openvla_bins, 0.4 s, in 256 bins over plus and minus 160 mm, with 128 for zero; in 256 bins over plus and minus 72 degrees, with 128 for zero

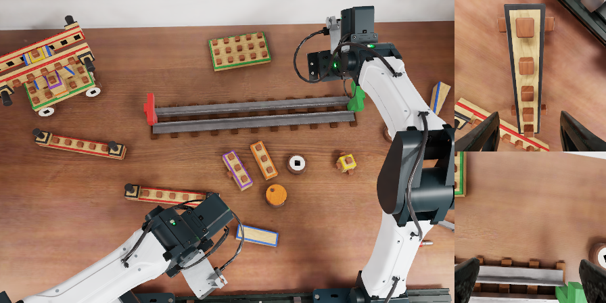R 252 -207 904, 0 -19 98, 99 -14 -3, 94. L -89 204 788, -4 30 95, -79 58 -22, 57. Camera 898, -1 -35 -94

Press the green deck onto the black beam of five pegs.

48 116 146 140 122 124 254 128 128 128 128 128 128 156
